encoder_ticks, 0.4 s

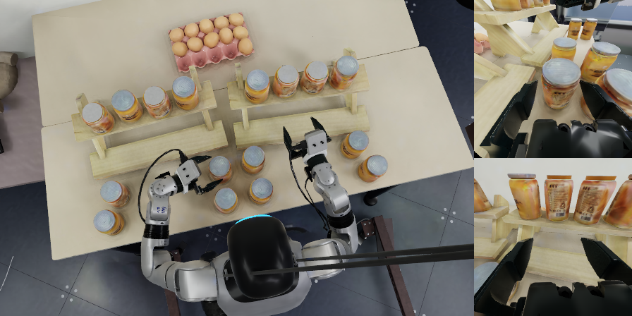R joints -18 -29 -16 -38 43 55 -8, 345 -177 150, 96 18 -20, 18 -98 -1, 74. L joints -27 36 -8 -5 -20 21 -60, 284 66 74, 27 -91 -33, -96 -29 2, 68. Camera 12 48 1270, 24 -4 -97, -17 -99 0
1841,1720,1863,1613,2534,2678,1952,74,1745,2460,1961,1992,1821,2284,1361,68

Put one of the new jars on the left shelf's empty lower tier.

1841,1720,1863,1613,2534,2678,1952,74,1725,2419,1914,2030,1858,2257,1387,63
